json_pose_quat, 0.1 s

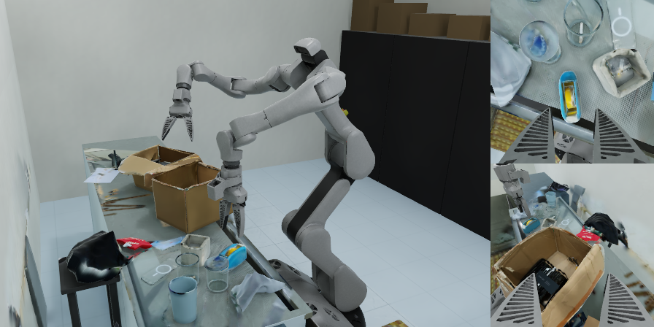R 539 -200 323, 29 60 -74, 91 -42 1, 118. L 475 347 136, 0 -1 -100, 42 -91 0, 74. Base. Camera 920 1648 885, -33 -88 -34, -93 36 0
{"right": {"position": [0.539, -0.200, 0.323], "rotation": [0.190, -0.787, -0.502, -0.304], "gripper": 0.118}, "left": {"position": [0.475, 0.347, 0.136], "rotation": [0.003, 0.977, 0.215, -0.002], "gripper": 0.074}, "base": [0.000, 0.000, 0.000]}

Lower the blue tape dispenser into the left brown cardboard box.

{"right": {"position": [0.538, -0.200, 0.323], "rotation": [0.191, -0.787, -0.501, -0.303]}, "left": {"position": [0.481, 0.363, 0.133], "rotation": [-0.003, 0.967, 0.255, 0.003], "gripper": 0.076}}
